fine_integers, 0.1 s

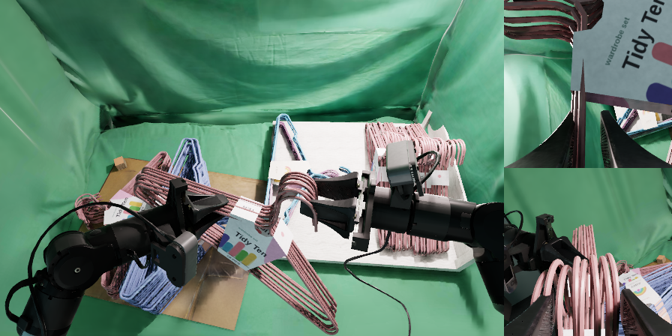R 223 -46 486, 25 96 -11, 86 -27 -44, 45. L 233 100 436, 49 -78 -38, -38 20 -90, 16. Camera 2 3 910, 54 8 -84, 3 -100 -8
22318,-4615,48639,-16263,-7475,-10084,4539,23264,9996,43556,-9398,22756,-16279,1553

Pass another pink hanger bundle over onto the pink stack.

20926,-7688,49458,-16530,-6836,-10787,3254,24129,12013,42984,-11019,21873,-16471,0
